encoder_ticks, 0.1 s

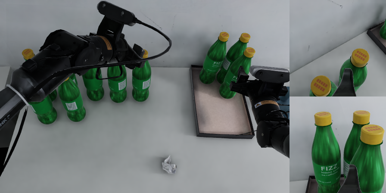R joints -7 91 -35 -1 -40 2, 432 -352 206, 97 -12 -20, -13 -99 0, 55. L joints -34 104 -97 1 36 -1, 436 -11 288, 64 -45 -62, -58 -82 0, 53. Camera 2 -8 721, 56 -6 -83, -4 -100 5
1964,3086,1650,2032,1589,2067,55,1657,3231,939,2055,2455,2034,53

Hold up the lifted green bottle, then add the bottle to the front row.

1964,3087,1650,2031,1587,2067,54,1657,3237,932,2056,2475,2033,53
